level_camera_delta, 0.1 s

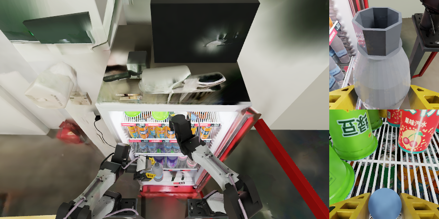R 59 755 486, -7 41 91, 100 -1 8, 29. L -62 871 253, 91 41 2, 2 0 -100, 51. Camera 1448, -1 82 57, 100 1 0

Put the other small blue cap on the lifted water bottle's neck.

R505483471501500500471 L500500500500500500461
